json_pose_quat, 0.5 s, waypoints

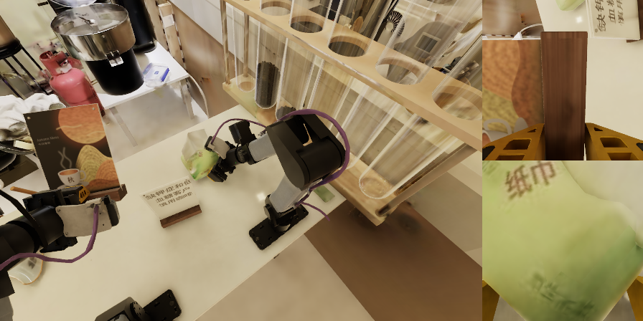R 299 -179 26, 57 47 -67, 60 -80 -4, 89. L 205 151 293, 58 -44 -69, -64 27 -72, 23. Camera -123 4 705, 46 -33 -83, -58 -81 0
{"right": {"position": [0.299, -0.179, 0.026], "rotation": [0.146, -0.869, -0.283, -0.378], "gripper": 0.089}, "left": {"position": [0.205, 0.151, 0.293], "rotation": [0.143, -0.477, 0.785, -0.369], "gripper": 0.023}}

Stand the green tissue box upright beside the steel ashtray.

{"right": {"position": [0.346, -0.114, 0.036], "rotation": [0.165, -0.836, -0.353, -0.386], "gripper": 0.090}, "left": {"position": [0.204, 0.151, 0.292], "rotation": [0.138, -0.482, 0.784, -0.366], "gripper": 0.000}}
